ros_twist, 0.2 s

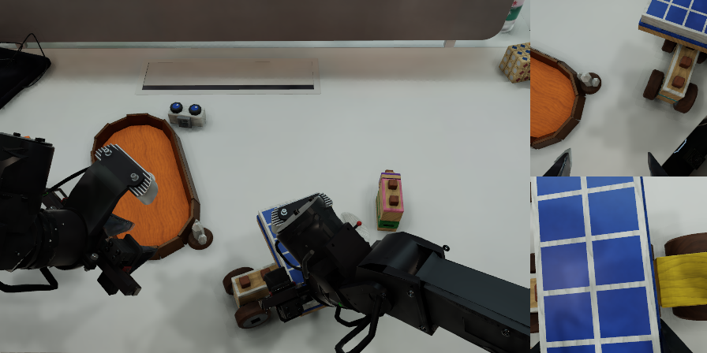R 287 -46 104, 47 19 -86, 37 -93 -1, 63. L 287 165 204, 45 -44 -78, -71 -71 -2, 48. Camera -1 3 698, 61 1 -79, 0 -100 -2

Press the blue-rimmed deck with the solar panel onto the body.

right_twist: {linear: {x: 0.000, y: -0.004, z: -0.008}, angular: {x: 0.00, y: 0.00, z: 0.00}}
right_gripper: {position: 0.050}
left_twist: {linear: {x: 0.000, y: 0.000, z: 0.000}, angular: {x: 0.00, y: 0.00, z: 0.00}}
left_gripper: {position: 0.048}
